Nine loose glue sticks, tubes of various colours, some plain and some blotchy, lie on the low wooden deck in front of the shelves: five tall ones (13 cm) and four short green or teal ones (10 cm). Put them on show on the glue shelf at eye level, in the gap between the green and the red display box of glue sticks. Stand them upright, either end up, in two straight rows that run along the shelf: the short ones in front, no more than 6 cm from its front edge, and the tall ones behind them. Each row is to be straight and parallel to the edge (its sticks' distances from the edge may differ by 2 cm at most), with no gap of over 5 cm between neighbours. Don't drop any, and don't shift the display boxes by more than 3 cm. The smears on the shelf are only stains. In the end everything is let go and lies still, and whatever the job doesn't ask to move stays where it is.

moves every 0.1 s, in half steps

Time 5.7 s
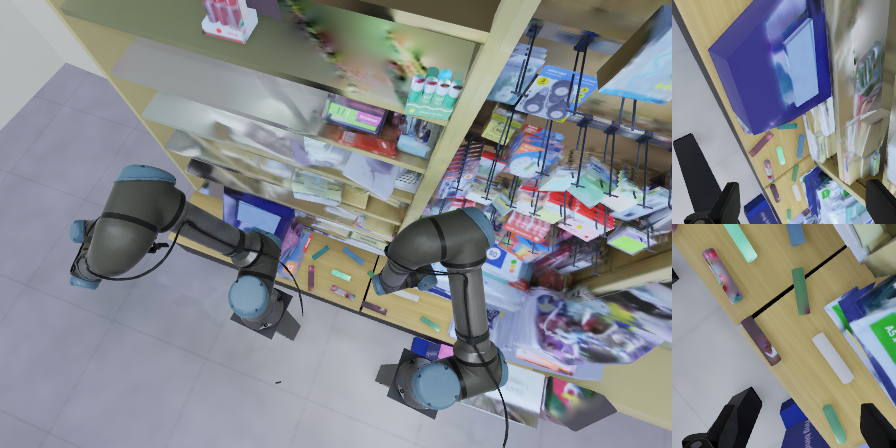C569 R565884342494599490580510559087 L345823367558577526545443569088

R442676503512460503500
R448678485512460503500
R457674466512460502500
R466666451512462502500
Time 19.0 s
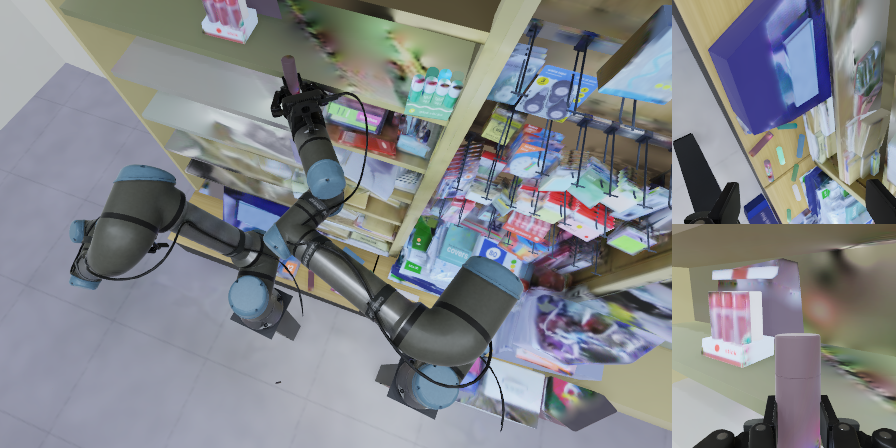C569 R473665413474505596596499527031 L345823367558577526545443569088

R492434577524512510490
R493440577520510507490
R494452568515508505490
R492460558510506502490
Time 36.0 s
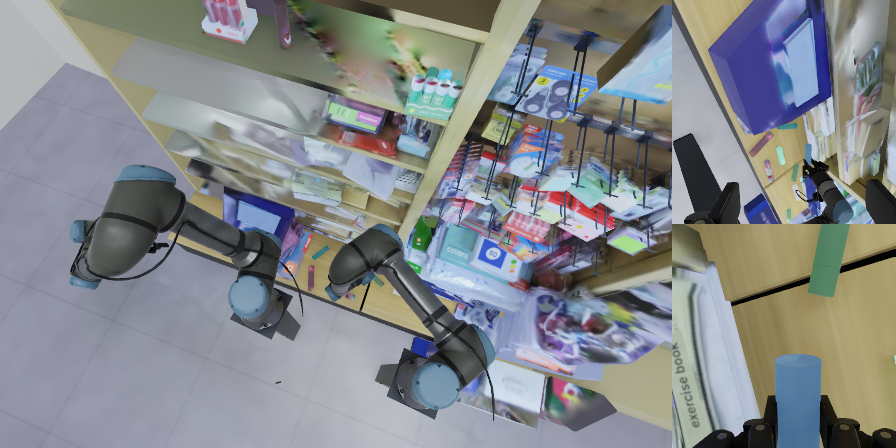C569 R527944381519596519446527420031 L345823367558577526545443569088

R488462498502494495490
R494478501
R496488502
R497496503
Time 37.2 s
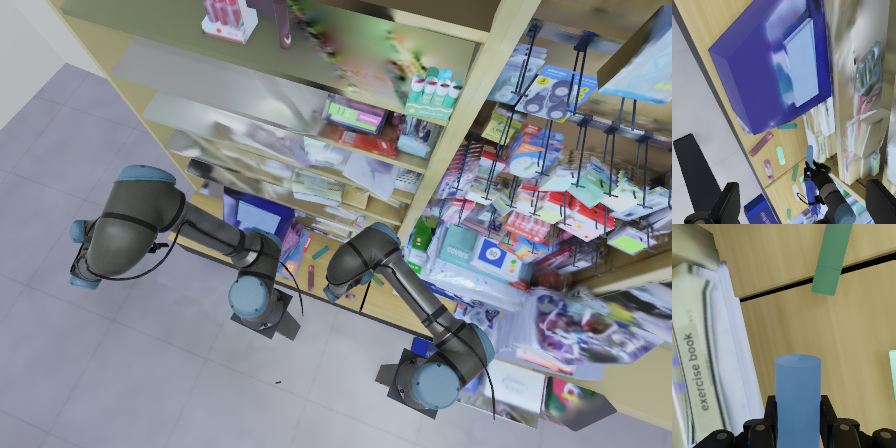C569 R526940381520596521448528419031 L345823367558577526545443569088

R489456494502492495490
R483424490504484490490
R479410487507478486490
R479390485506474482490
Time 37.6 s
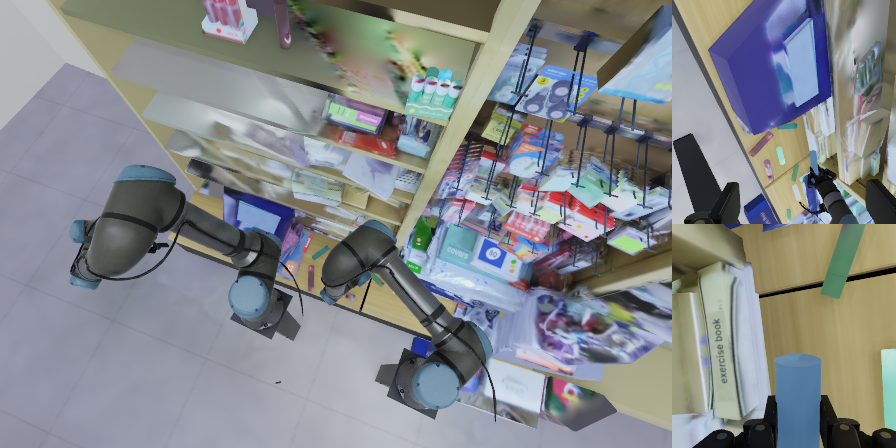C569 R523927379524594526459534415031 L345823367558577526545443569088

R477380486506472482490
R476372490506472482490
R477372492506472482490
R479370496504474483490
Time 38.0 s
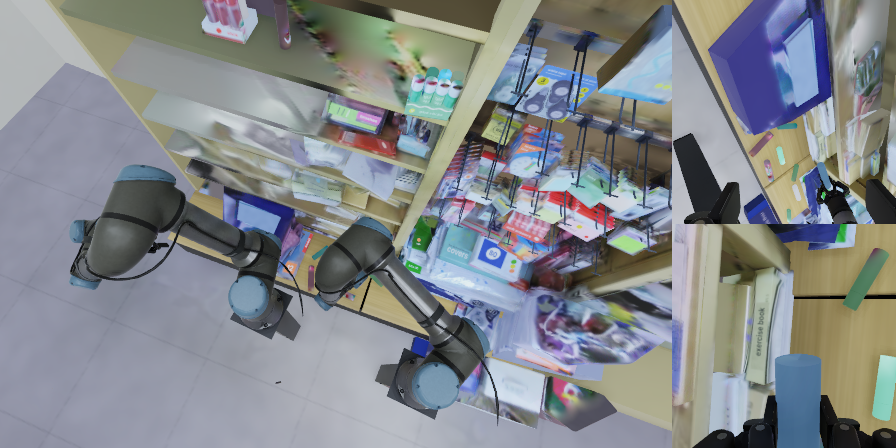C569 R519904377529590533479540411031 L345823367558577526545443569088

R481370497501474482490
R481370502502474484490
R482372503500474485490
R483372505500474485490
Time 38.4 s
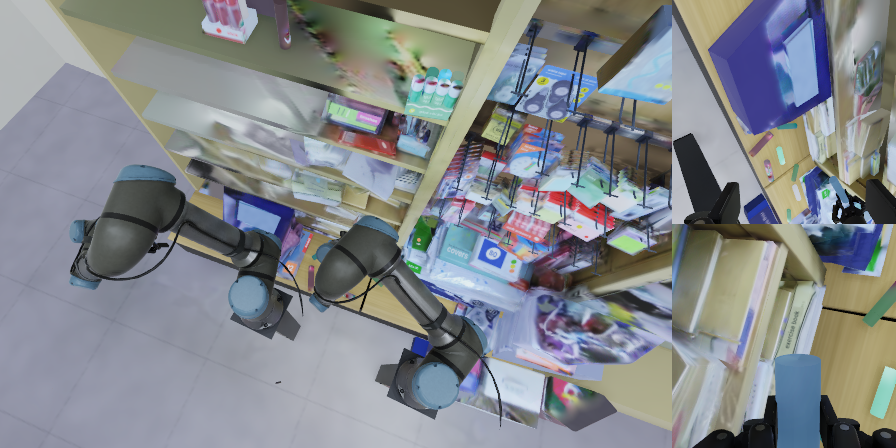C569 R515880377532586539498542409031 L345823367558577526545443569088

R484372504500474485490
R484370504503474486490
R483370505503474486490
R483372505503474486490
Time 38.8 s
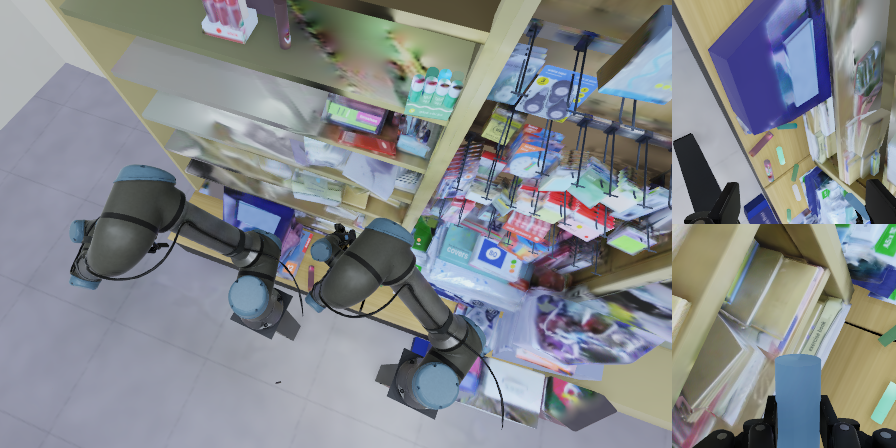C569 R512856379533583545517542411032 L345823367558577526545443569088

R483372505503474488490
R484372504505472487490
R483370505505472487490
R483372505505472487490
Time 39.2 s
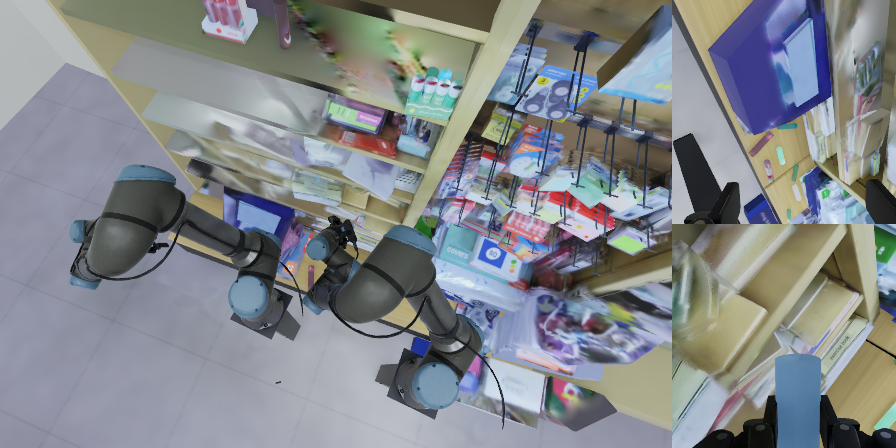C569 R508833380531579553536543417032 L345823367558577526545443569088

R483372507505472487490
R483372507506472484490
R483372507506472482490
R482372508506474482490
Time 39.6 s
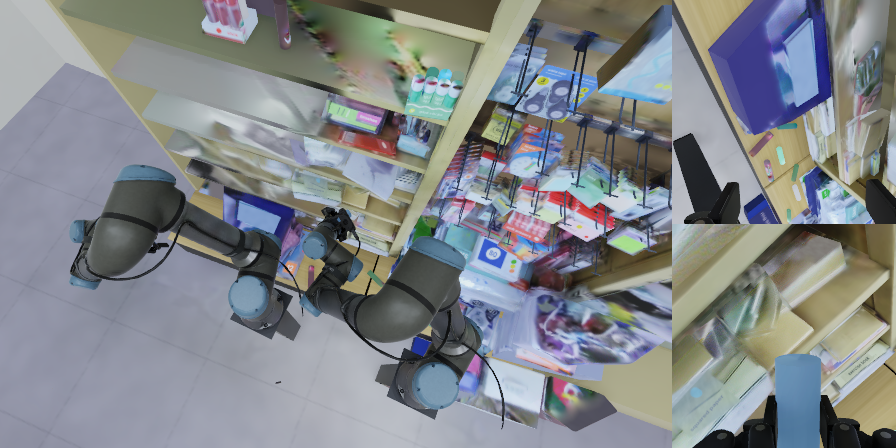C569 R505809381528574561554541426032 L345823367558577526545443569088

R484372509507474482490
R481370512509474481490
R481370512510474478490
R482370514510476476490
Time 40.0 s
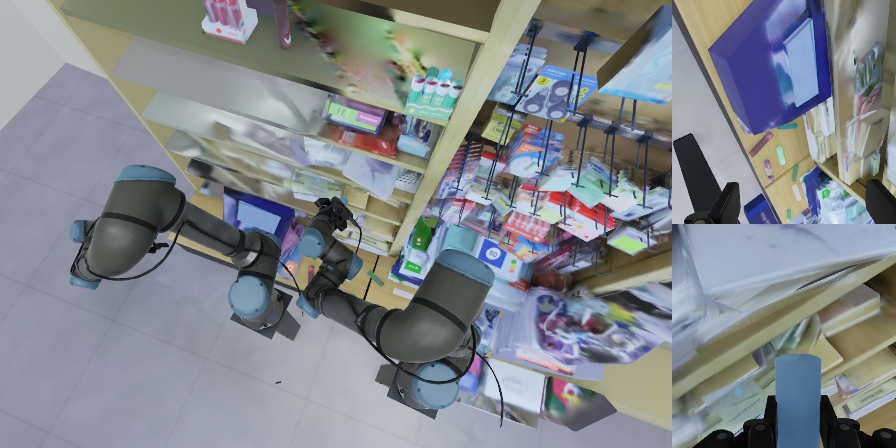C569 R502786383527567570570537439032 L345823367558577526545443569088

R482370514510476476490
R482370514512478477490
R482372514513478479490
R482370514513480479490
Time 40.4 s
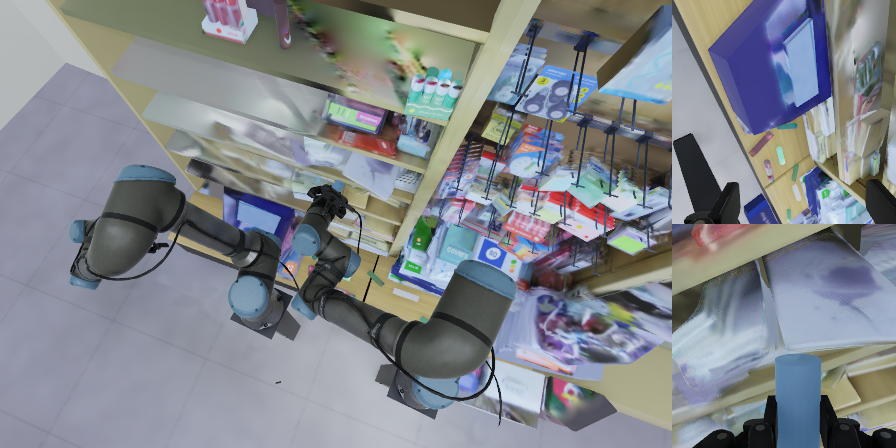C569 R499762386525557578582530452032 L345823367558577526545443569088

R482370514511480480490
R479370513512482482490
R479370513512482482490
R479370511511482485490
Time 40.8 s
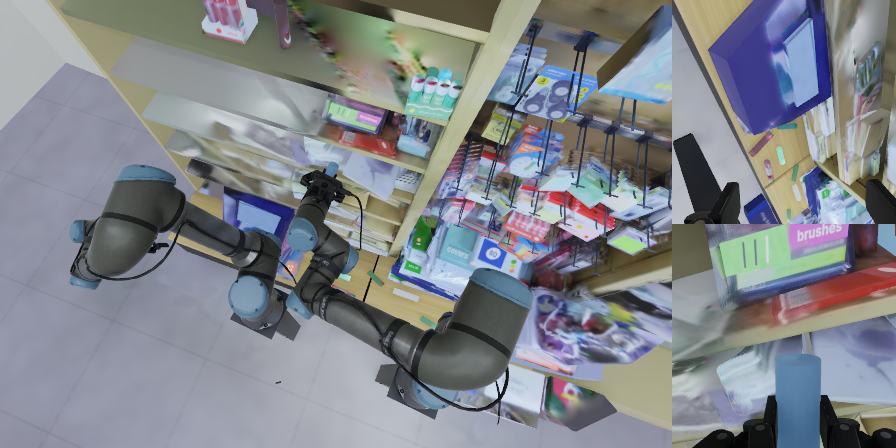C569 R495738388522549585591522464032 L345823367558577526545443569088

R481370510511482485490
R481372510510482487490
R481370512511482489490
R482370514511482489490
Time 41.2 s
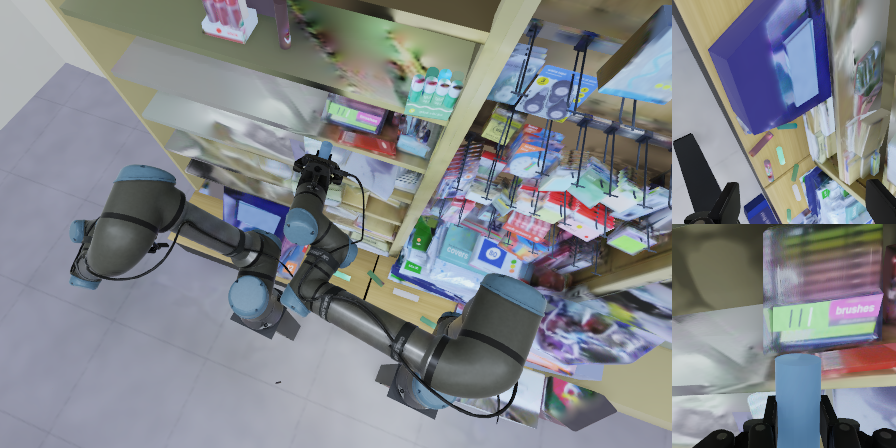C569 R491715390515542590596517476032 L345823367558577526545443569088

R483370516511482489490
R483372522512482488490
R485372526512482488490
R486374534516482487490
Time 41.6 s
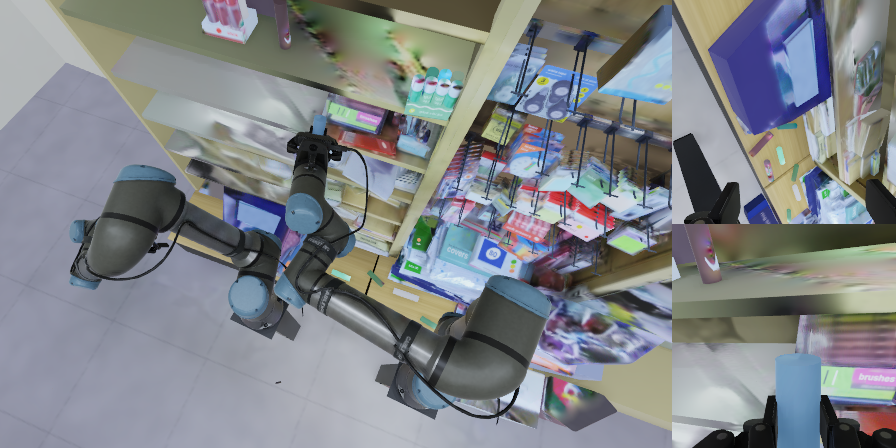C569 R488691394507533594599511489032 L345823367558577526545443569088

R486378539518482486490
R488382549523482488490
R490384554526482489490
R493388566528482490490
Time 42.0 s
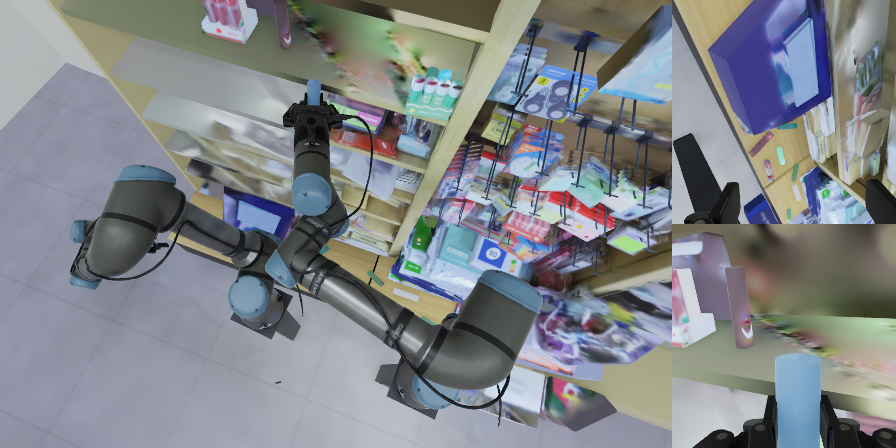C569 R487669402498519598600504501032 L345823367558577526545443569088

R494392572531482491490
R494408574526486495490
R493422570522490500490
R493440561513494501490
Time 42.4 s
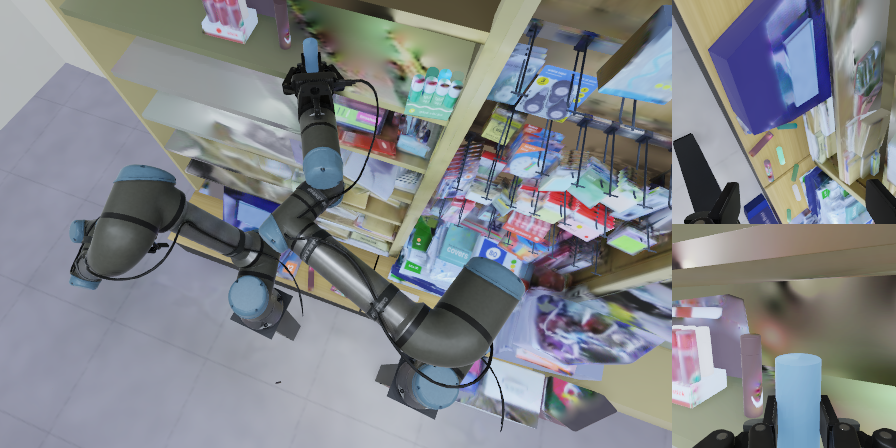C569 R486652415490503599600501510032 L345823367558577526545443569088

R495452554509496501490
R496468543
R496476536
R496490521
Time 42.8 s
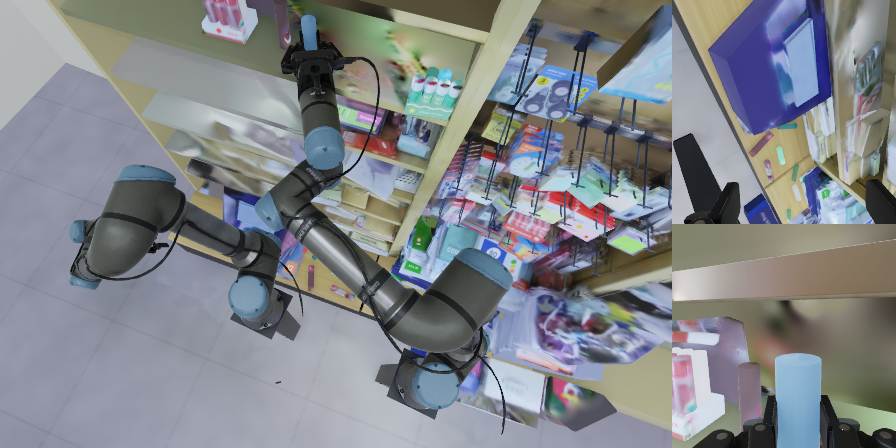C569 R485645422489500599599501511032 L345823367558577526545443569088

R498498510
R498504501
R498504501
R498504501
R498504501
R498504501
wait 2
R498504512
R496506521
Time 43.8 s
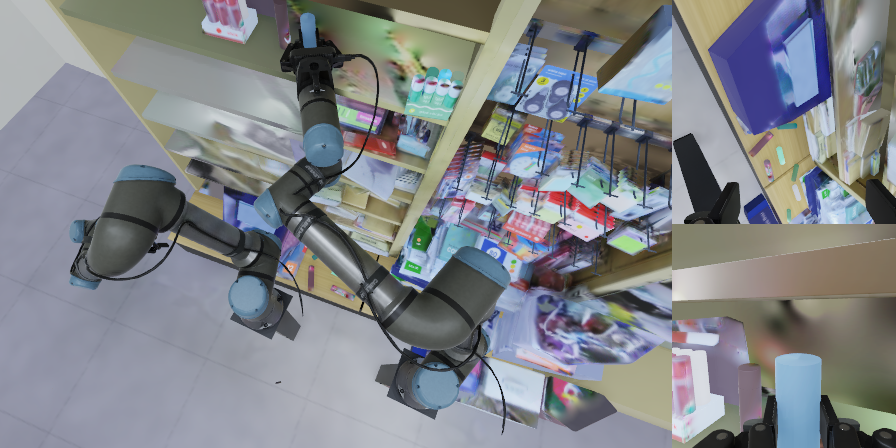C569 R485646424489501599599500511032 L345823367558577526545443569088

R495506530
R497504529
R497506529
R496506528
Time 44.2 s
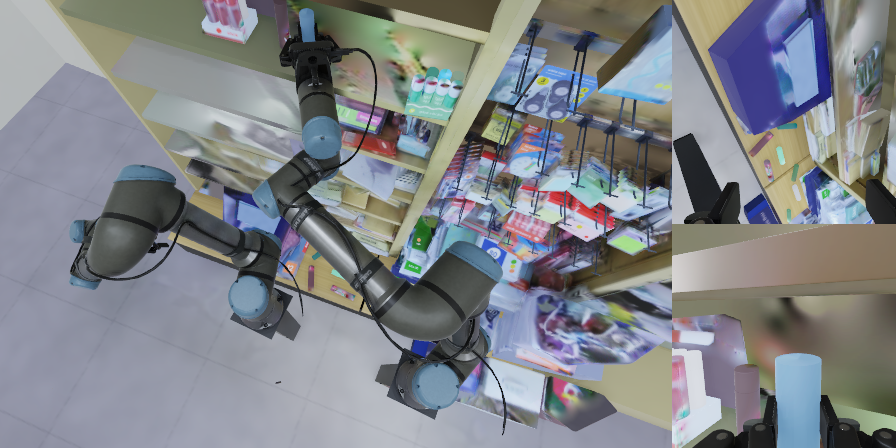C569 R484647429489501599599500511032 L345823367558577526545443569088

R496506528
R497504529502500499490
R497506529
R496506528
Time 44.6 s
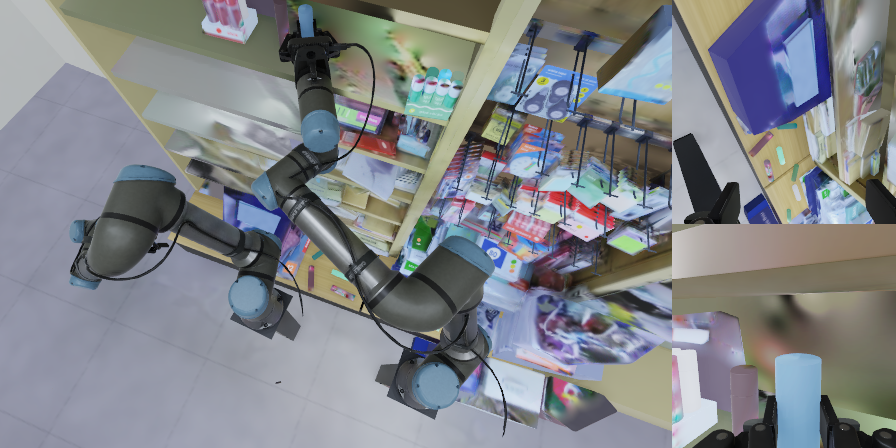C569 R483649434489500599599500511032 L345823367558577526545443569088

R496506528
R496506528
R497508529
R498510527
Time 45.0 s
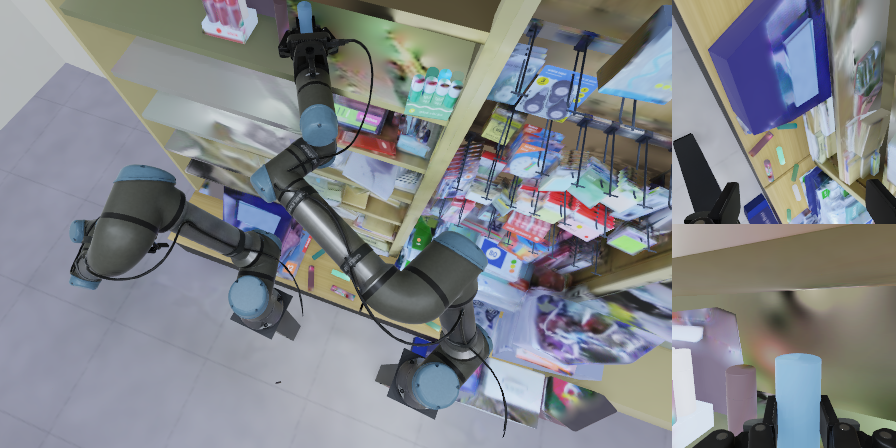C569 R482650439489500599599500511032 L345823367558577526545443569088

R498510527
R498510527
R496512528
R498512525
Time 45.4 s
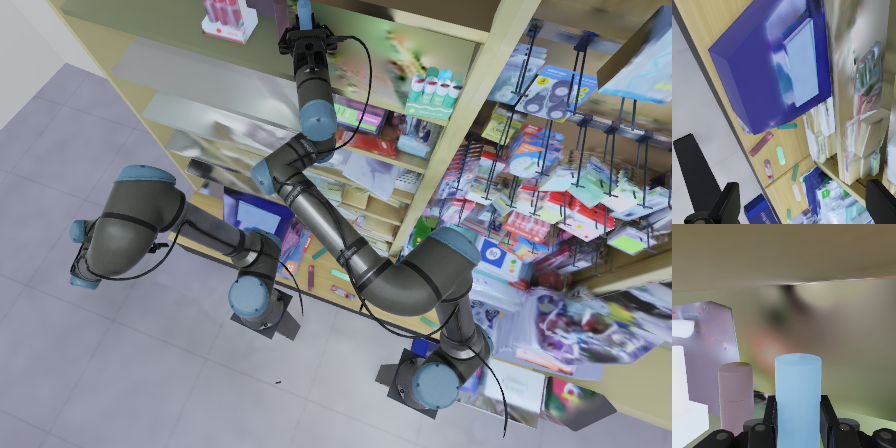C569 R481653444489500599599500511032 L345823367558577526545443569088

R498514520
R499512518
R499512513
R500510511
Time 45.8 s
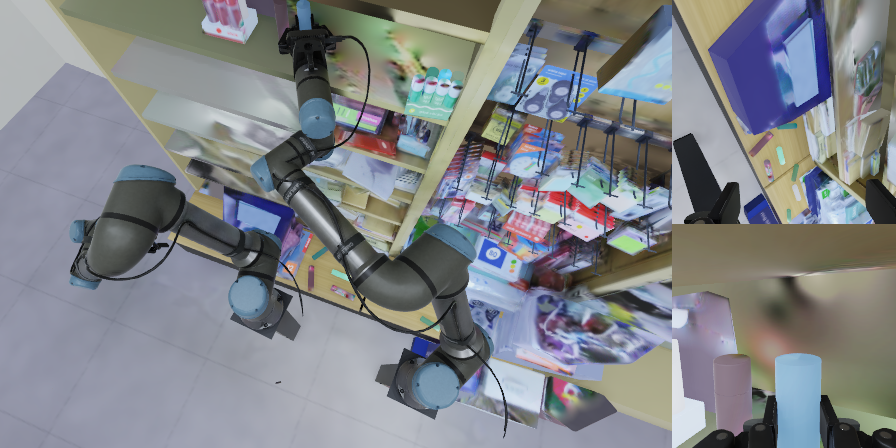C569 R481655447489500599599500511032 L345823367558577526545443569088

R501508506
R502508504
R501504502
R501504502
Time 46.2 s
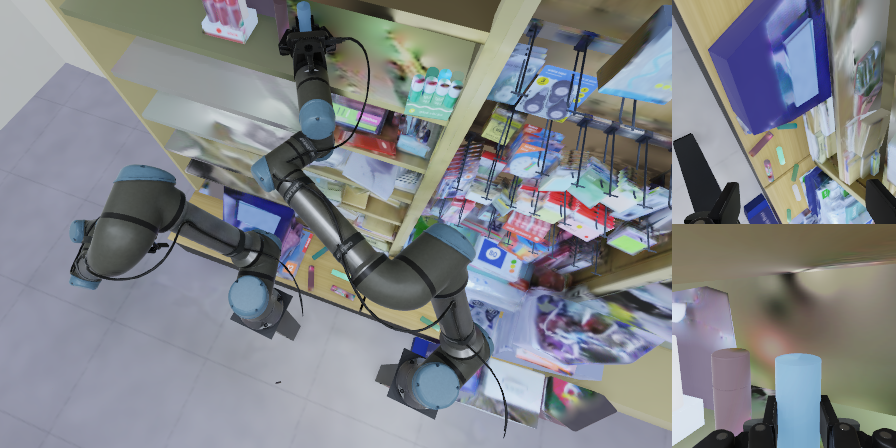C569 R481657448489500599599500511032 L345823367558577526545443569088

R503500501500500500516
R503500501500500500516
R503500501500500500516
R500498500500500500509
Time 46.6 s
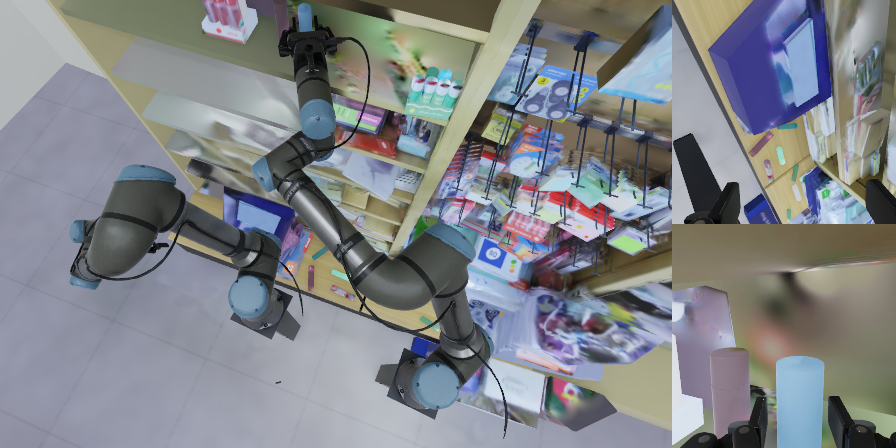C569 R481657448489500599599500511048 L345823367558577526545443569088

R503488481
R504476464
R508458436
R509448424
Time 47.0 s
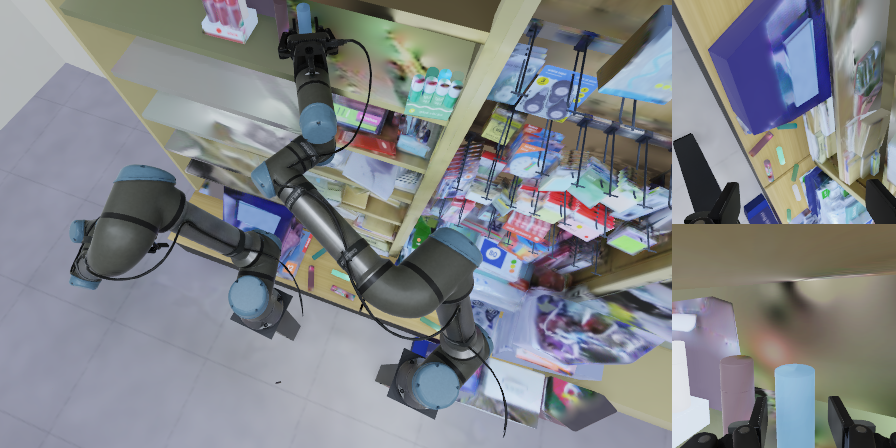C569 R482652441489500599599500511047 L345823367558577526545443569088

R510440411500500500506
R511438408500500500506
R511438408500500500506
R513442412
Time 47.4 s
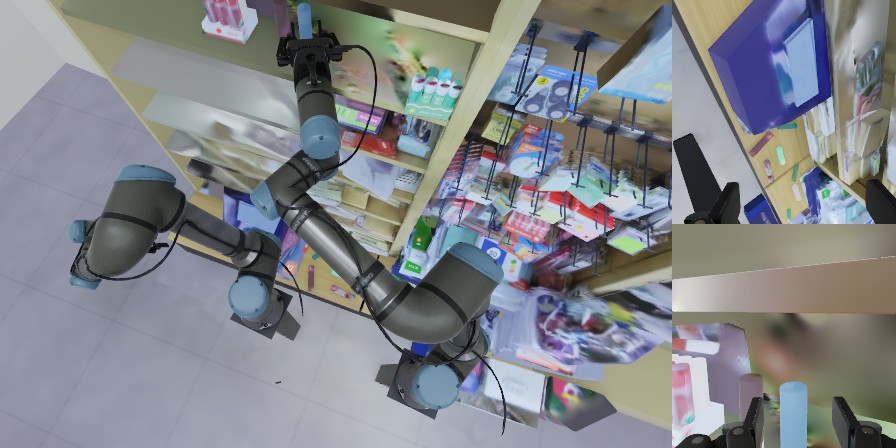C569 R484642425489500599599499511054 L345823367558577526545443569088

R509454429
R506464443
R503482471
R503492486
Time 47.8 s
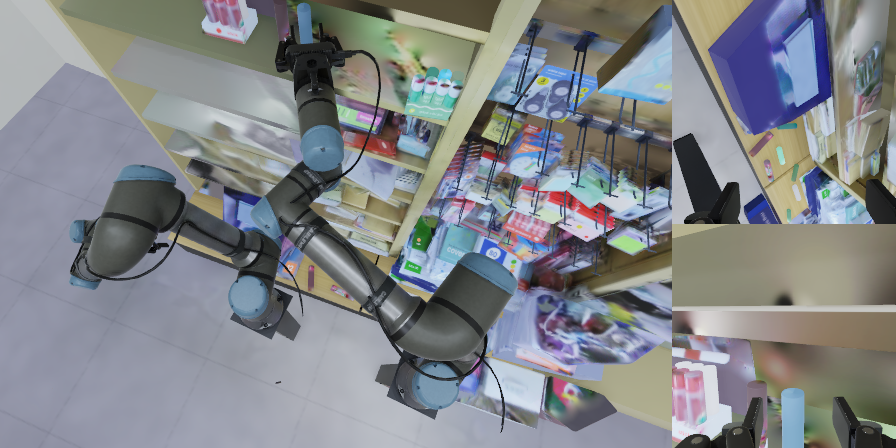C569 R484636416489500599599500511054 L345823367558577526545443569088

hold
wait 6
R486524502497496499500
R447594503483486492500
R402696498465474484500
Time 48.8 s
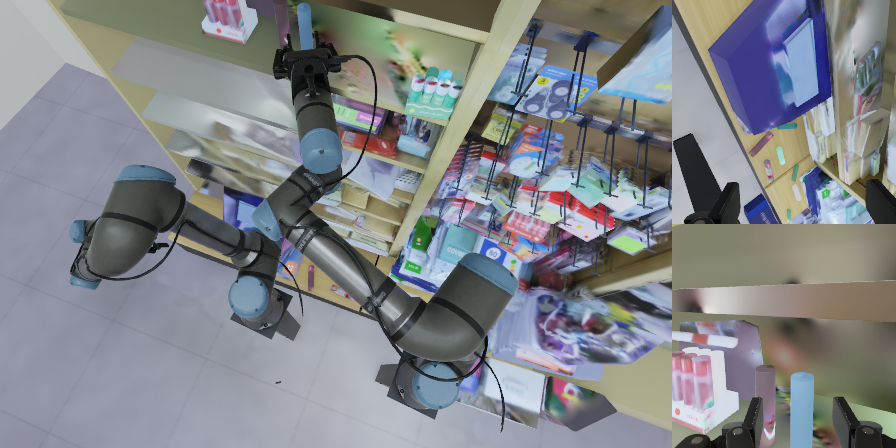C569 R479646416484506598599498516054 L345823367558577526545443569087

R372798476445466478500
R416718477461476484500
R428754448452476484500
R444804413438476483500
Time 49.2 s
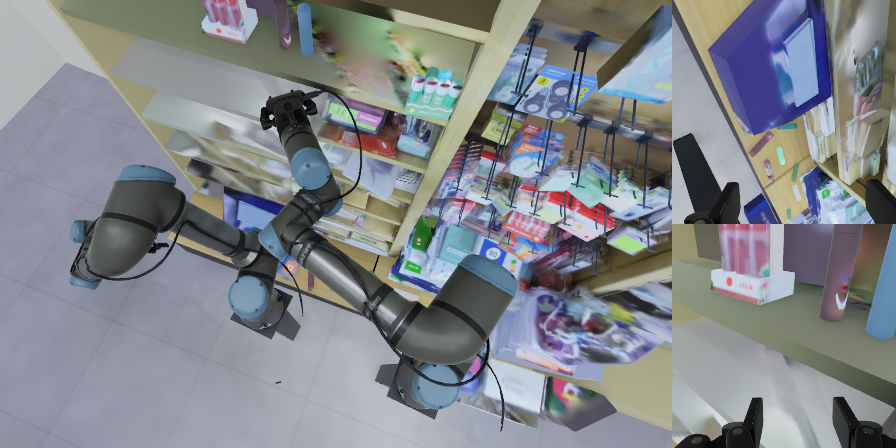C569 R463694409471538588594494534054 L345823367558577526545443569087

R453768420445480484500
R482748401448486485500
R505746383445488484500
R507716395453490485500
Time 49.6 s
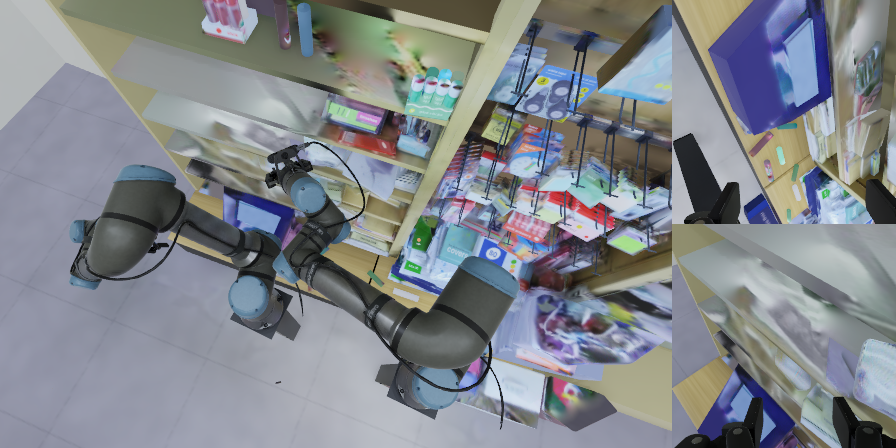C569 R460744390469570564589499545054 L345823367558577526545443569087

R517652412463496490500
R515596439477498492500
R514580451480498493500
R502516488
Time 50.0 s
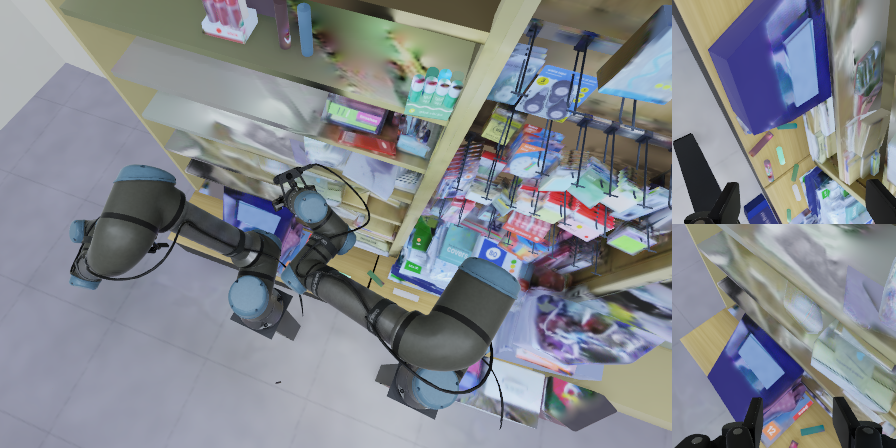C569 R462761379471580553589501546054 L345823367558577526545443569087

hold
hold
hold
R497518503496502502500
R497570508487506505500
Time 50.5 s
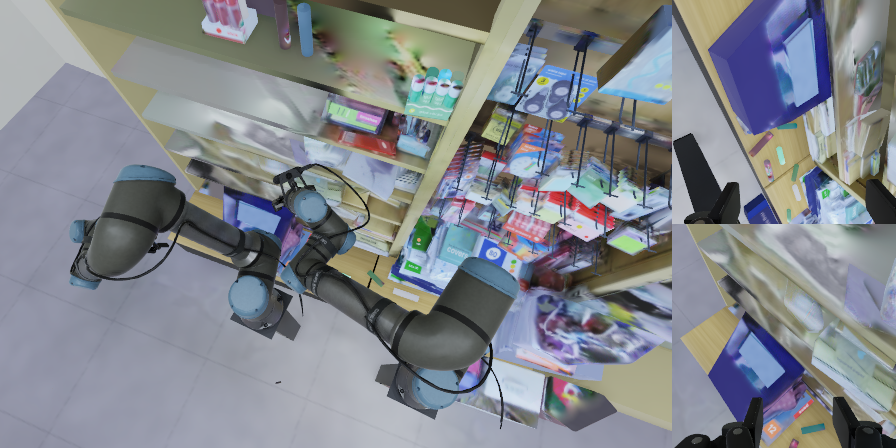C569 R462763380471581552589503546054 L345823367558577526545443569087

R499646513473512509500
R507718512460518513500
R523770503450524515500
R542796486444528517500
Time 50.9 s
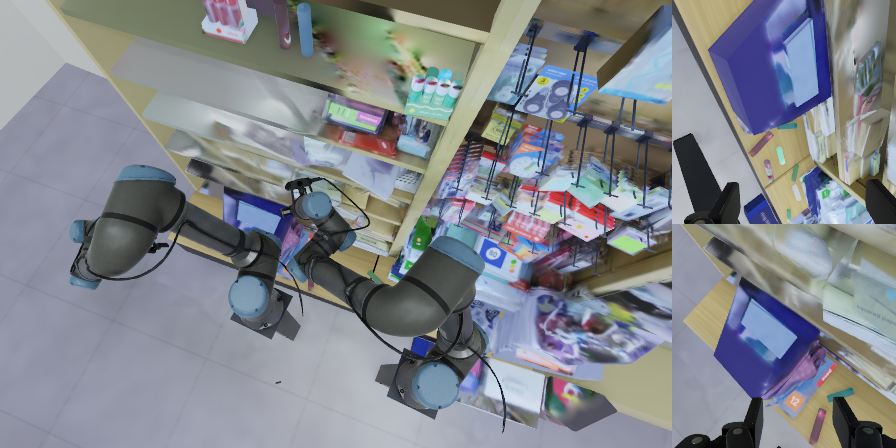C569 R464802381469589534593520532054 L345823367558577526545443569087

R563802465440532517500
R576788444438534518500
R583758430442534516500
R579714425450532515500
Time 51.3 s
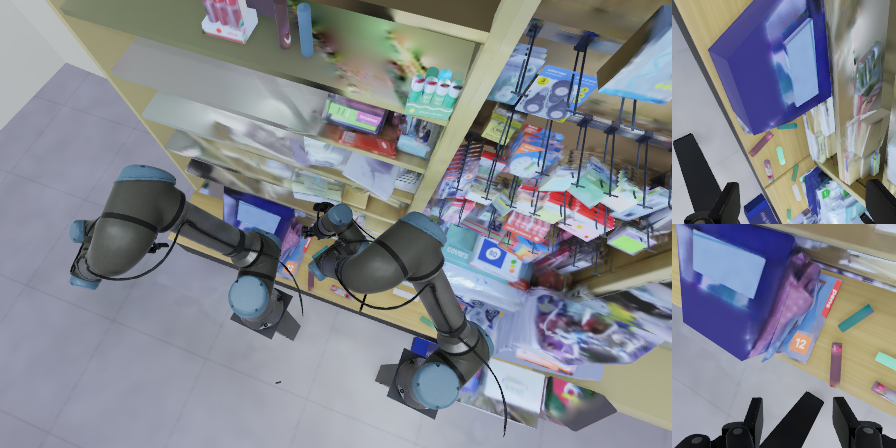C569 R477852372463593507593537501054 L345823367558577526545443569087

R564660431460526513500
R542598452473516509500
R520544476488506503500
R508512492
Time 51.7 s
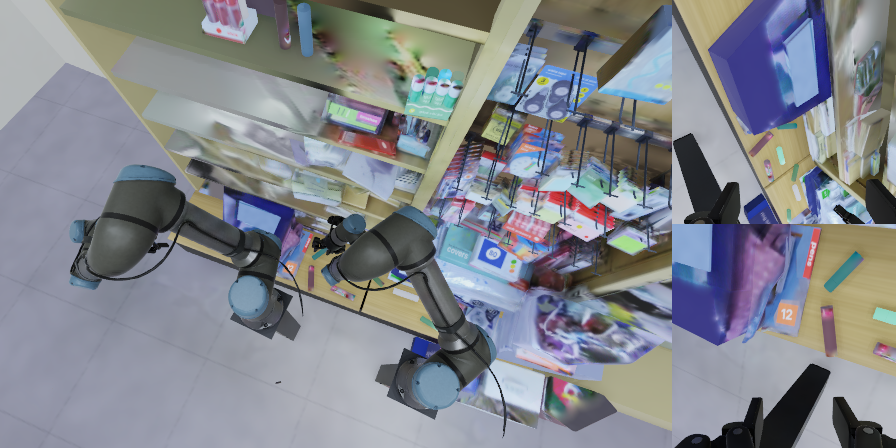C569 R484868364459591497590541486054 L345823367558577526545443569087

R501504497
hold
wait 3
R498514501
R484548503502498495500
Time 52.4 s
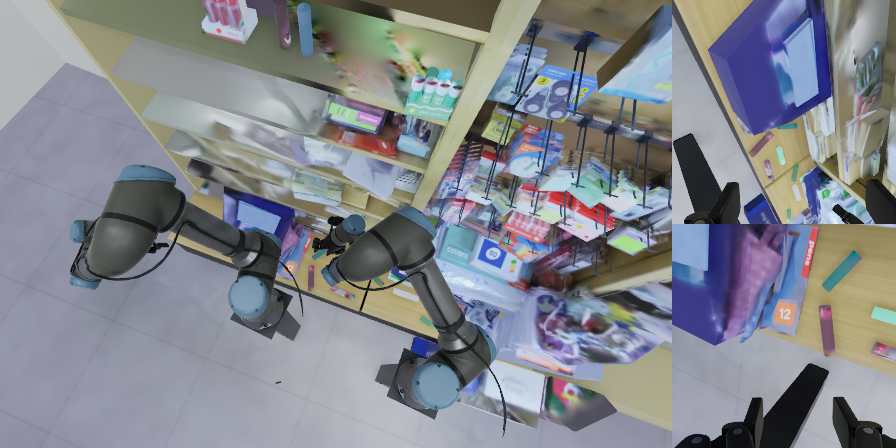C569 R484870364459591496591540486054 L345823367558577526545443569087

R465598509503498488500
R446646506506496482500
R441684499508494477500
R443710487510492476500
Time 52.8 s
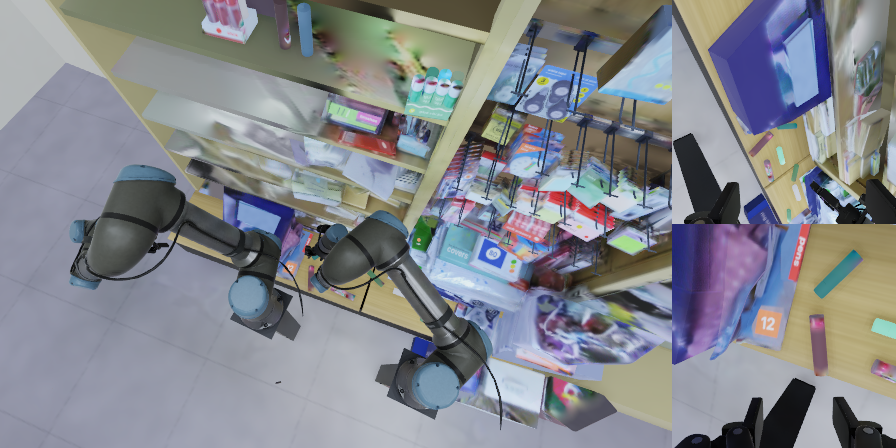C569 R475897364470596499595529491054 L345823367558577526545443569087

R450722475511492476500
R463720464512492477500
R476706454512492477500
R489678455512494482500
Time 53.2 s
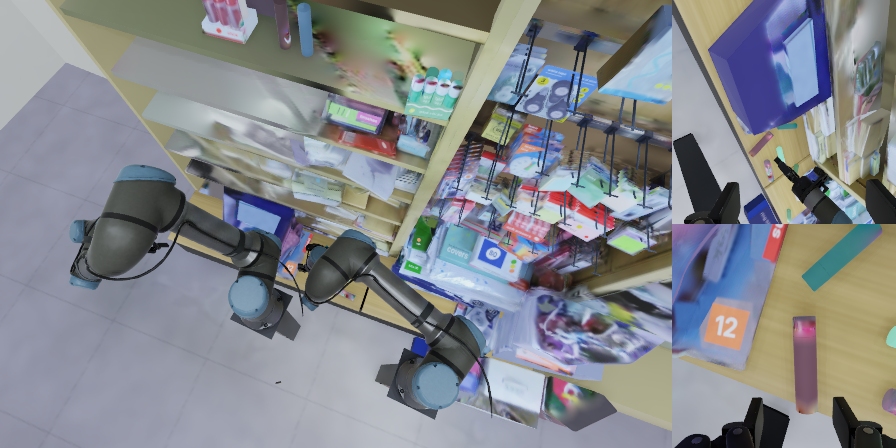C569 R469936357485599505599515497054 L345823367558577526545443569087

R497636462512496486500
R501584476508496492500
R500536489
R499508498
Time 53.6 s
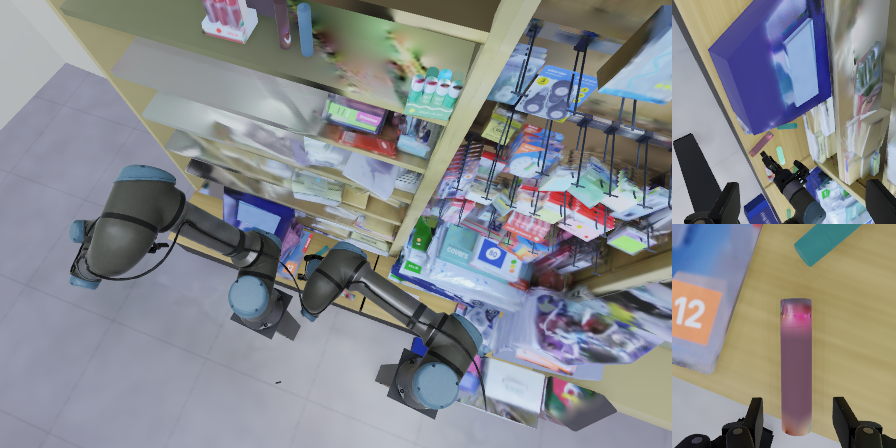C569 R469951353490599509599511500054 L345823367558577526545443569087

hold
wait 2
R497506508
R497512514
R498518520
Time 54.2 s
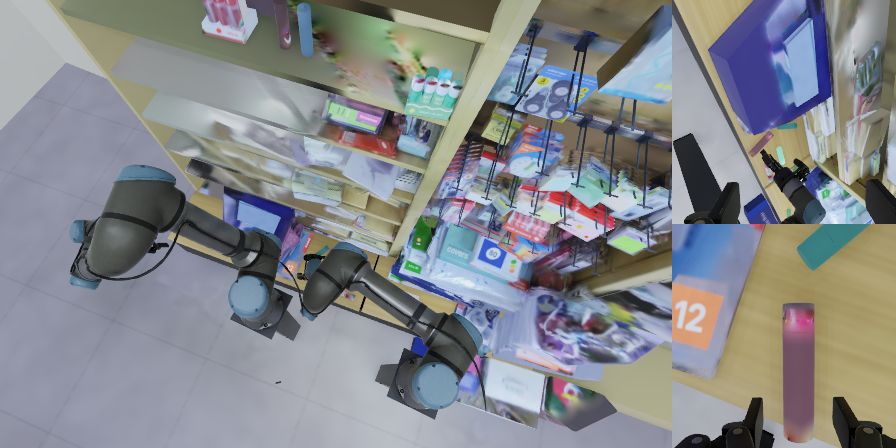C569 R468952355489599509599511500054 L345823367558577526545443569087

R502520519
R499520518499502498500
R501520517
R499520518
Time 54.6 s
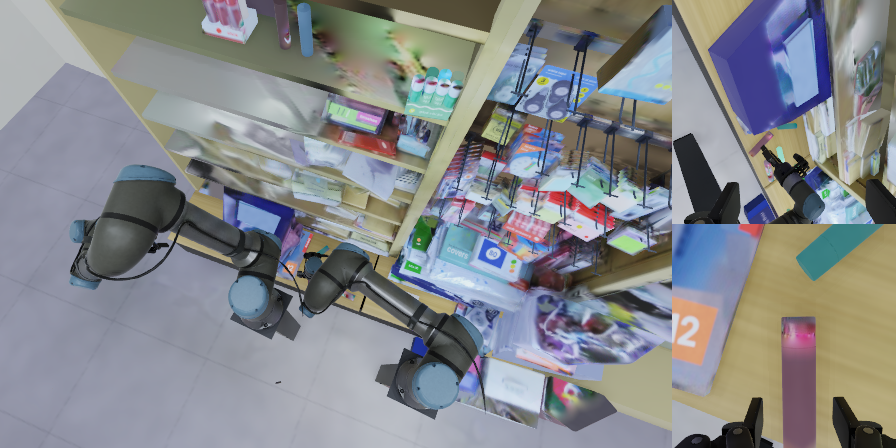C569 R468956358490599509599510499054 L345823367558577526545443569087

R501522517
R500522515
R499522513
R499524513
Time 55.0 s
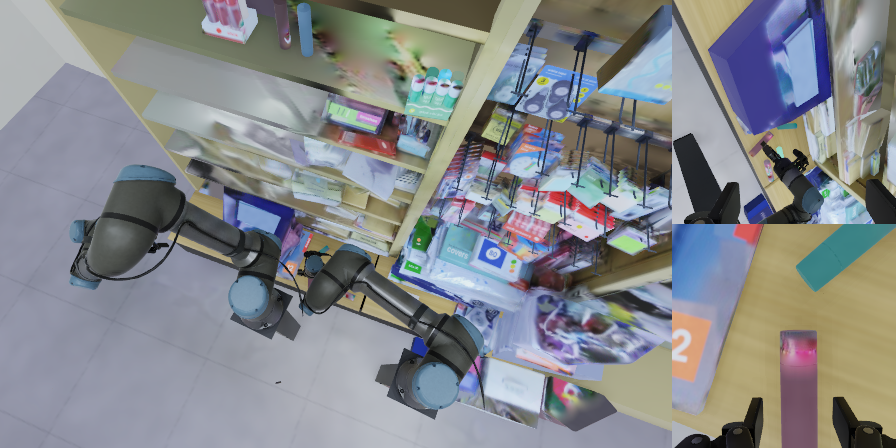C569 R468960361490599509600510499054 L345823367558577526545443569087

R498524512
R499524509
R501522506
R500520504
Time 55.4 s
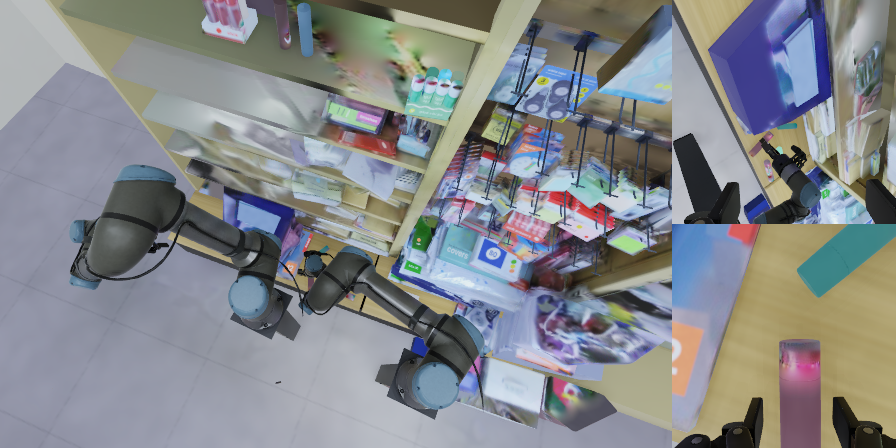C569 R467964362490599509600510499054 L345823367558577526545443569087

R502518504
R501514502
R501510502
R500504500500500500460
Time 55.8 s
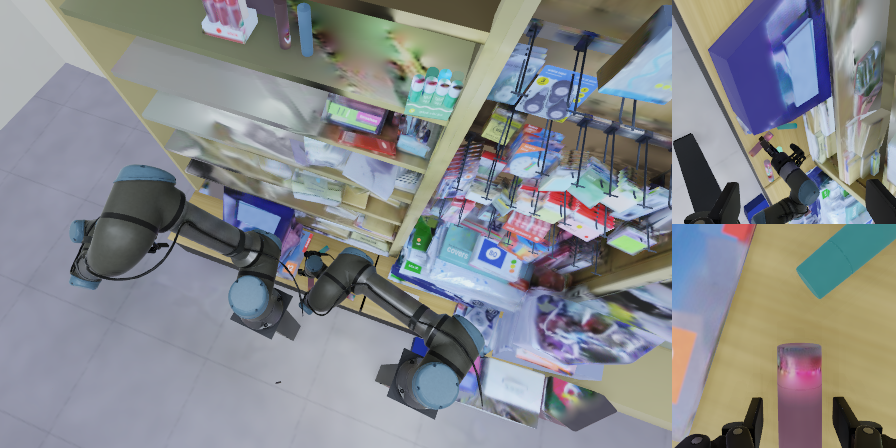C569 R467966363490599509600510499053 L345823367558577526545443569087

R500502500500500500460
R502502499500500500460
R502502499500500500464
R502502499500500500469
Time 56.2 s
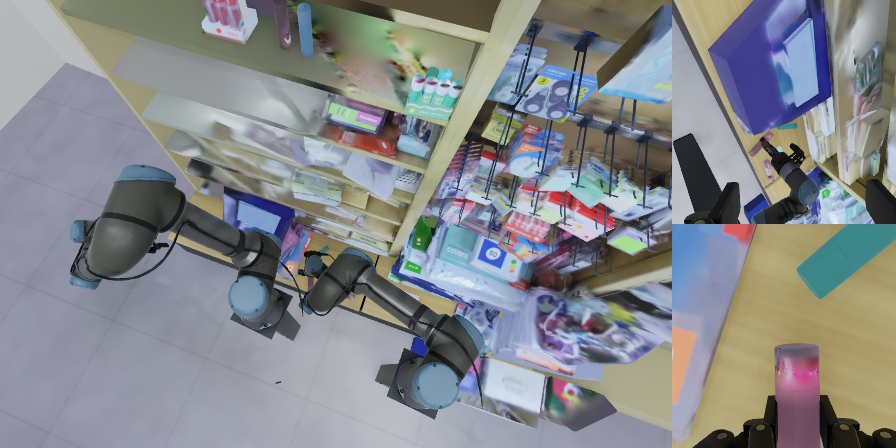C569 R467966363490599509599510499031 L345823367558577526545443569087

R502502499500500500469
R502488499500500500469
R504474498
R504448500501500502490
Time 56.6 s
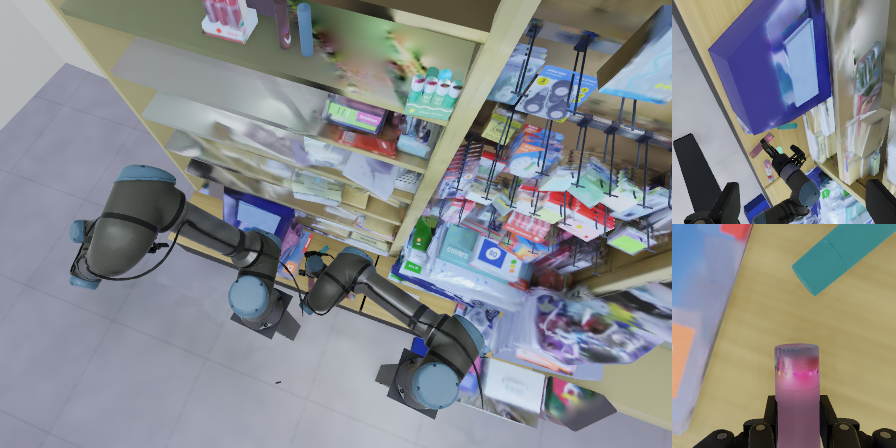C569 R468964362490599509600510499031 L345823367558577526545443569087

R502430506502502506490
R508414509504502509490
R509408511505502511490
R510418513505500511490
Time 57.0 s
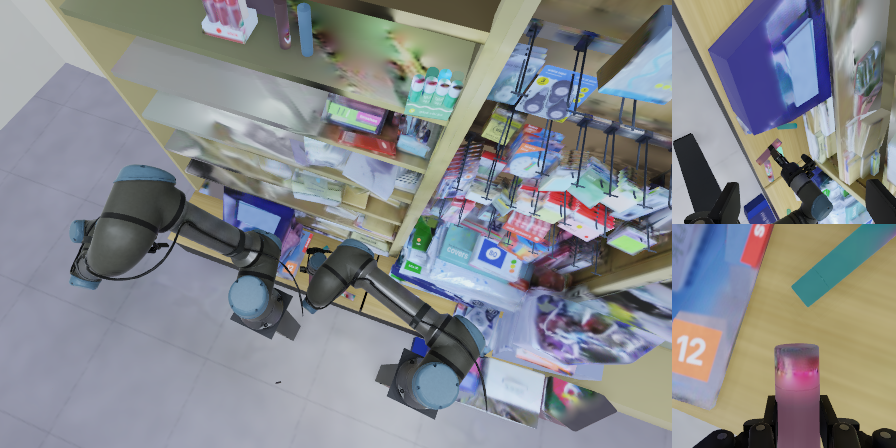C569 R470949363485598511599515499031 L345823367558577526545443569087

R507432512505500511490
R507452510504500509490
R506460508503500507490
R502478506
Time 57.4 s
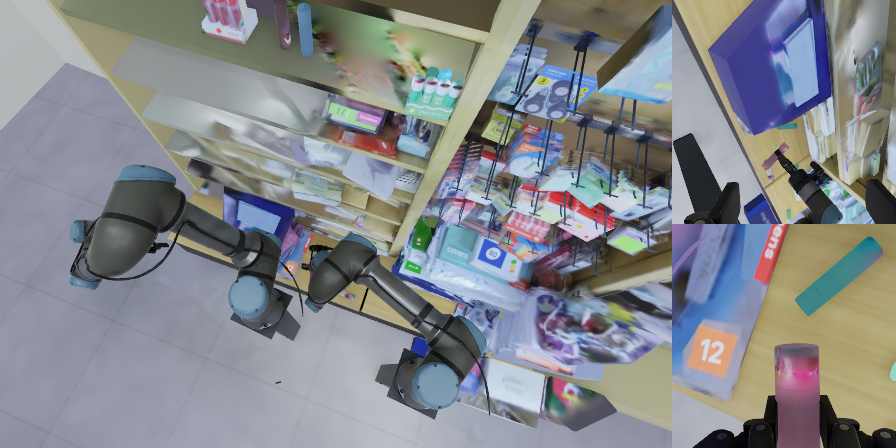C569 R472941364480597513598520499031 L345823367558577526545443569087

R500488504
R497496503
R496496502
R496496502
R498498501
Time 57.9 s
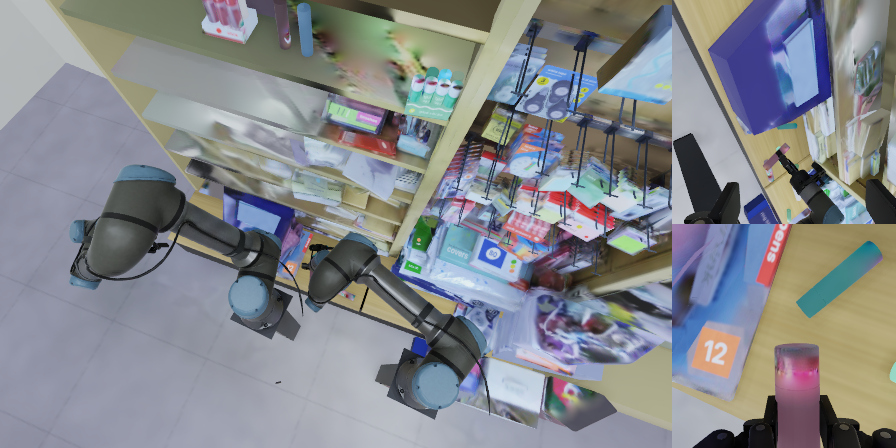C569 R471940365480597513598520499031 L345823367558577526545443569087

hold
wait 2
R505480502502500504490
R511458506503502507490
R516426513509502511490
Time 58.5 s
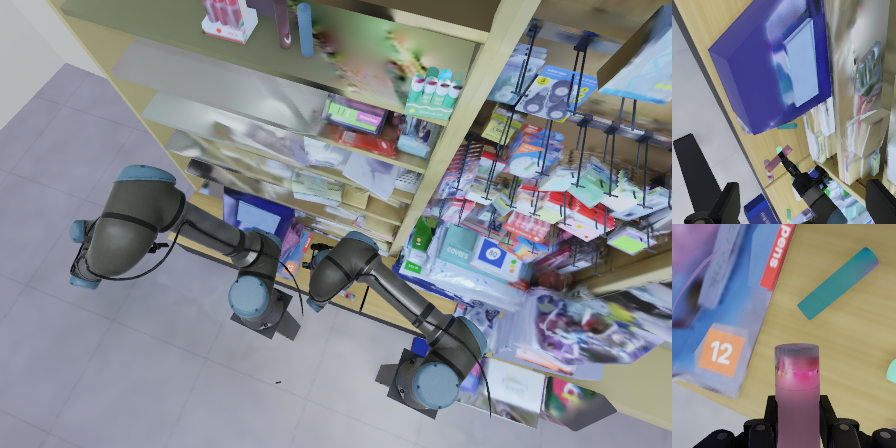C569 R472935365477596515597523499031 L345823367558577526545443569087

R518408516512500512490
R517386519515500509490
R518376521516500506490
R516368522518500501490
